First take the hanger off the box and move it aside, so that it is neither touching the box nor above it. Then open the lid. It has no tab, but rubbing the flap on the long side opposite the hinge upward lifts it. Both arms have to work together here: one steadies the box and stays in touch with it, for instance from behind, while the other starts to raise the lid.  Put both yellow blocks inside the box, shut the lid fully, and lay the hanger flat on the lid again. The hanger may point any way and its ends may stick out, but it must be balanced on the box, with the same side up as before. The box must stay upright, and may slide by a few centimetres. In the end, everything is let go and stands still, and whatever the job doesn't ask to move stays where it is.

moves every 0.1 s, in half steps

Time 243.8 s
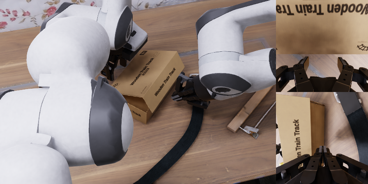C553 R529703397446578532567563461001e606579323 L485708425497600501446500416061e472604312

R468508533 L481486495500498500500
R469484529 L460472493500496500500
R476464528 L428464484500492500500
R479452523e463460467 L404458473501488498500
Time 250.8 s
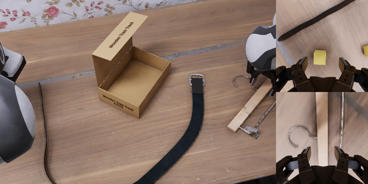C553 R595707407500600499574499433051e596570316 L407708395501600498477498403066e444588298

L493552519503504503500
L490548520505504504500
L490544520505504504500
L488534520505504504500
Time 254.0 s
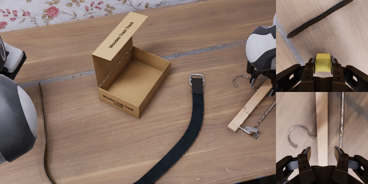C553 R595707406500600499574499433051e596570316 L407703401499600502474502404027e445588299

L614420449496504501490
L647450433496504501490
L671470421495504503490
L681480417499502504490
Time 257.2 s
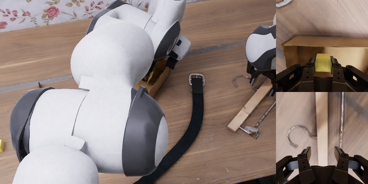C553 R595707406500600499574499433051e596570316 L509709422485599508451499413027e484605311

L497516510
L497518510
L498510508
L498500506
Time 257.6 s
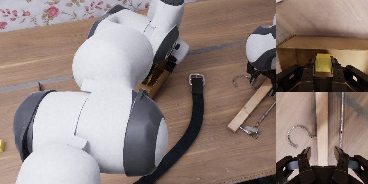C553 R595707406500600499574499433051e596570316 L509713423485599508451499413027e485607312

L500492506
L501490504
L501490504
L499490502
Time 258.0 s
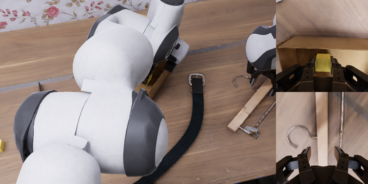C553 R595707406500600499574499433051e596570316 L509713423485599508451500413027e485607312

L499492502
L500494500
L499496498
L499496498
L499496498
L499496498
L499496498
L499498496
L499498496
L499498496
L499498496
L499498496
L499498496
L499498496
L499498496
L499498496
L499498496
L499500496
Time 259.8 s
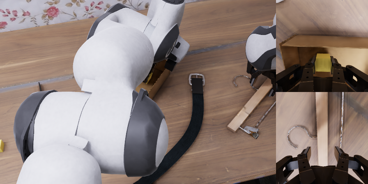C553 R595707406500600499574499433051e596570316 L509712424485598509451500413027e485607312

hold
hold
hold
hold
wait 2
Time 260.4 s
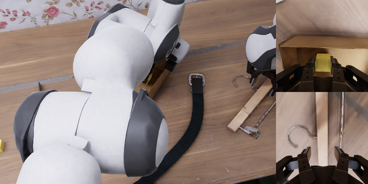C553 R595707406500600499574500433051e596570316 L509712423485598508451500413027e485607312

hold
L500500500500500500518
L499500502500500500518
L499500502500500500518
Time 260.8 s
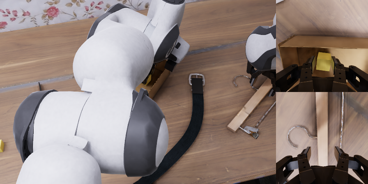C553 R595707406500600499574500433051e596570316 L509712423485598508451500413040e485607312

L499500502500500500510
hold
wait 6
L504472499
L509446496
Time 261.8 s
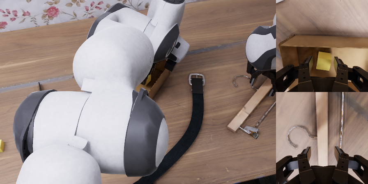C553 R595707406500600499574500433051e596570316 L509711423484598508451499413045e485606311

L515410490
L521386485
L521394462499498498500
L521414439497496495500
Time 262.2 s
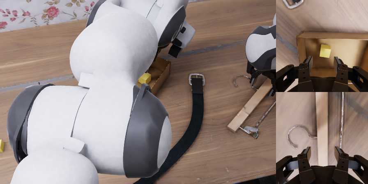C553 R595707406500600499574500433051e596570316 L510696423483598510450500413045e485599308

L518454399498490493500
L514484367496486493500
L513504333496480491500
L513512311499478489500
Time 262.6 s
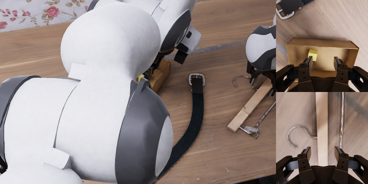C553 R595707406500600499574500433051e596570316 L512692408483598507455498411045e484585299

L504510300499476487500
L494504297501476488500
L465500320501474488500
L441496345503474488500
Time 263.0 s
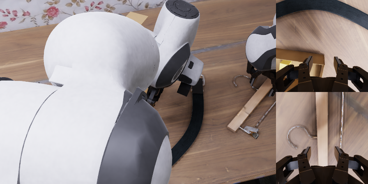C553 R595707406500600499574500433051e596570316 L510694383485599503463498407045e481571286

L404496382503474488500
L375496413504474487500
L350496444504474487506
L336498463504476487506
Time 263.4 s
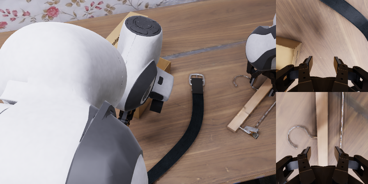C553 R595707406500600499574500433051e596570316 L491694370488599501475498403048e475564276

L332498476505478489509
L337500482505478489500
L340500485505480489505
L344502488505480489500
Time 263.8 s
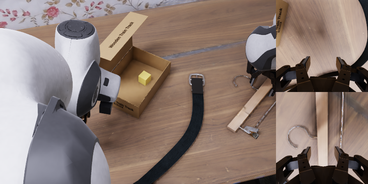C553 R595707406500600499574500433051e596570316 L462694367491600499486498401056e468562272

L343502490505480489500
L343502492505480489500
L342504494505480491505
L340504499505480491505
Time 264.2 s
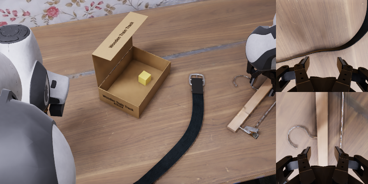C553 R595707406500600499574500433051e596570316 L436694363495600498497498400060e461562272

L343506506505482491506
L347510512505482491500
L365518515502484492500
L381522517500484492500
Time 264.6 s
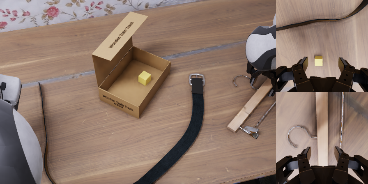C553 R595707406500600499574500433051e596570316 L412693360497600500506500400064e455563273

L416542520500490494500
L444558524500492494500
L472566526500496494500
L488566528
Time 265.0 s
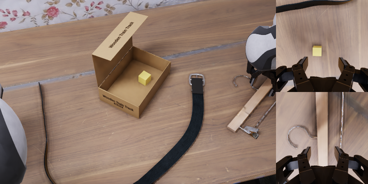C553 R595707406500600499574500433051e596570316 L403699359499600498509498400064e451567277

L494548529
L494530529506498500500
L494516528506498500500
L497510526506498500500
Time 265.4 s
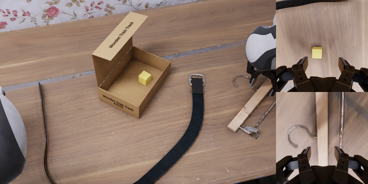C553 R595707406500600499574500433051e596570316 L403703360499600497509497400064e449569280

L497508526507498498500
L497510524507498498500
L499510520
L498510514
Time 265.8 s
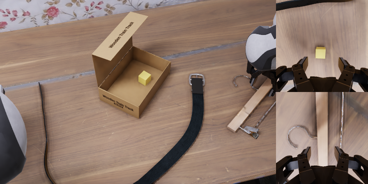C553 R595707406500600499574500433051e596570316 L403703362500600499510499401064e449569281

L498508508
L499504504
hold
hold
